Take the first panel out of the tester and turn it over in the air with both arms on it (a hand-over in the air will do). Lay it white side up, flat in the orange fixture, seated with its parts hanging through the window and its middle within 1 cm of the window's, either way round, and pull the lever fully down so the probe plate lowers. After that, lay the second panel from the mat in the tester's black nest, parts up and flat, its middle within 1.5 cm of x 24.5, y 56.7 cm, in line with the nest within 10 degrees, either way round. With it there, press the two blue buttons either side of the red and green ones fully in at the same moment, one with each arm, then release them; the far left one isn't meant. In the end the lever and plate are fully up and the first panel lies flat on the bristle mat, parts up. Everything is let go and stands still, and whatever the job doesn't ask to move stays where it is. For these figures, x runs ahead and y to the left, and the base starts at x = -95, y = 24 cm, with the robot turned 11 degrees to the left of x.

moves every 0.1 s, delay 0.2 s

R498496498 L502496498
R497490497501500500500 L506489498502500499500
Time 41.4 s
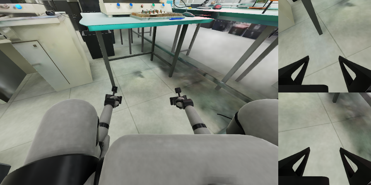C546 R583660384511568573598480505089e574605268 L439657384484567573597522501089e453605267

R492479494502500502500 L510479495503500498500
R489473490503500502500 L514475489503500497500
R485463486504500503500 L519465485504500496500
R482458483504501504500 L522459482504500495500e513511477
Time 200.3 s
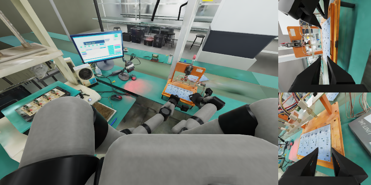C546 R608640372497557582572558462038e546602279 L576635370559524577483597482017e485602277

R499502499
R499502499
R499502499
R499502498
R500502498
hold
R499502500
R498502500
R497503500
R496503501
R495504501
R495504501
R496502500
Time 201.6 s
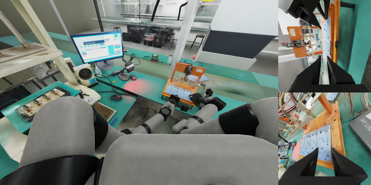C546 R608640372495555583569562463038e546601280 L576635370559524577483597482017e485602277

R496501500
R496498500
R496496500
R496494501
R496492502
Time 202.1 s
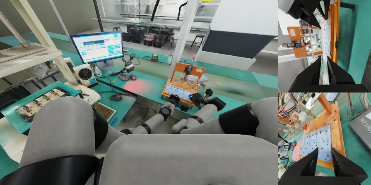C546 R607640372495555583569562463038e546601280 L576635370559524577483597482017e485602277

R497492502
R497493502
R499496500
R500497500
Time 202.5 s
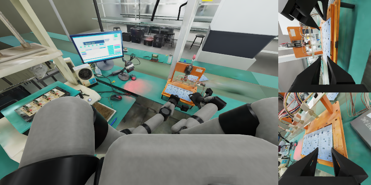C546 R606639372494555583568563463038e545601280 L576635370559524577483597482017e485602277

hold
hold
hold
hold
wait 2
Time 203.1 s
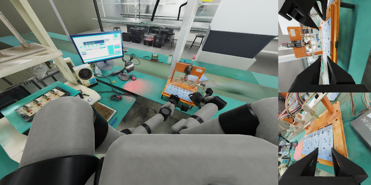C546 R606638372494555583568563463038e545601280 L576635370559524577483597482017e485602277

hold
hold
R500500499497500496500
R500501499494500492500
R500502498492499488500
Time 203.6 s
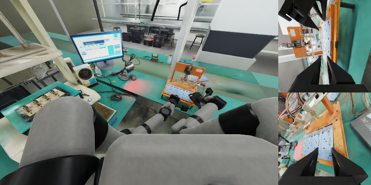C546 R606638372494555583568563463038e545601280 L576635370559524577483597482017e485602277

R501505496490499485500
R502509494490499486500
R503508495492500487500
R504507496494500490500
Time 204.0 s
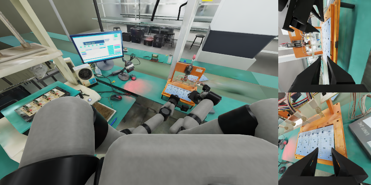C546 R605638372503565576578545457038e543602280 L576635370559524577483597482017e485602277

R503506497496500492500
R503505497498500495500
R502504497
R503503497
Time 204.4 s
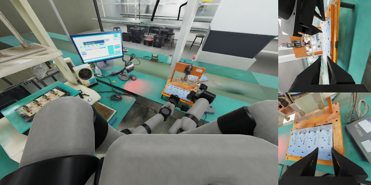C546 R605640372511569571583533455038e543603278 L576635370559524577483597482017e485602277

R503501499
R502501499
R502501498
R502501498
R502501499
R502502499
R502502499
R502501499
R502501499
R502501499
R503502498
R504502498
R505501497
R505501497
R503502498
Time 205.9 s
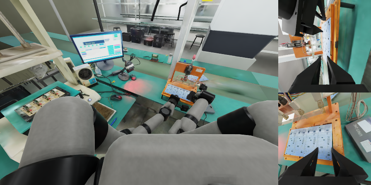C546 R605640372512569571584531455038e543603278 L576635370559524577483597482017e485602277

R502503498
R502504498
R502506498
R501508498
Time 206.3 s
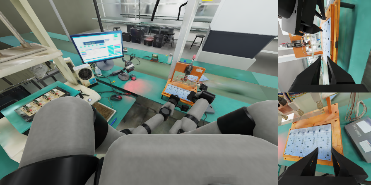C546 R606640372513569571584531455038e543603277 L576635370559524577483597482017e485602277

R500508498
R500507498
R500507499
R500507498
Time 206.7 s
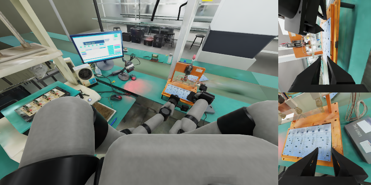C546 R606641372513569571584530455038e543603277 L576635370559524577483597482017e485602277

R500506498
R501505498
R501504498
R502504497
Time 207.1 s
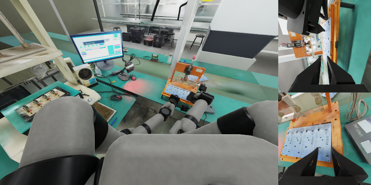C546 R606642372513569571584530455038e543603277 L576635370559524577483597482017e485602277

R502503497
R502503498
R502503498
R502503497
R501503498
R501503498
R502503498
R502503498
R502503498
R502503498
R501503498
R499503499500500502500
R498502500
R496502501501500503500
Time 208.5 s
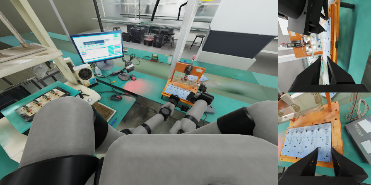C546 R606643372513569571584530455038e543603277 L576635370559524577483597482017e485602277

R496501501
R495501501
R496500501501500503500
R496499501501500503500
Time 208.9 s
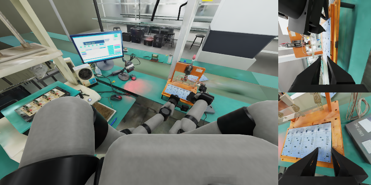C546 R605643372512569571584532455038e543603278 L576635370559524577483597482017e485602277

R497496501502500504500
R497495501502500505500
R496494501503500505500
R496492501503499505500
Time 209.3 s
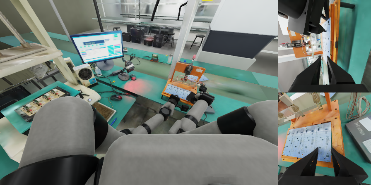C546 R605643372512569572583533455038e543603278 L576635370559524577483597482017e485602277

R497492502503499505500
R497492503503499504500
R497493504503499502500
R497494504
